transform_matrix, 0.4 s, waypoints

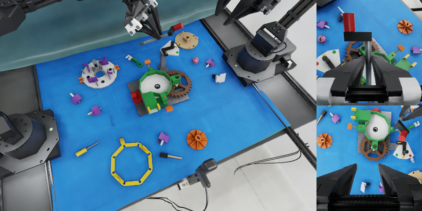R -10 -192 347, 3 54 -84, 100 3 6, 35. L 89 -53 246, -56 -50 -66, -75 65 14, 9. Camera -331 135 646, 42 -20 -89, -39 -92 2
right matrix: -0.055 0.998 0.032 -0.010 0.843 0.029 0.537 -0.192 0.535 0.057 -0.843 0.347; gripper: 0.035
left matrix: -0.355 -0.746 -0.563 0.089 -0.570 0.650 -0.503 -0.053 0.741 0.142 -0.656 0.246; gripper: 0.009

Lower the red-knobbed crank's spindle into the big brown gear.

right matrix: -0.308 0.951 0.039 -0.016 0.809 0.240 0.537 -0.176 0.501 0.197 -0.843 0.352; gripper: 0.033
left matrix: -0.155 -0.721 -0.675 0.030 -0.459 0.658 -0.598 -0.052 0.875 0.217 -0.433 0.264; gripper: 0.000
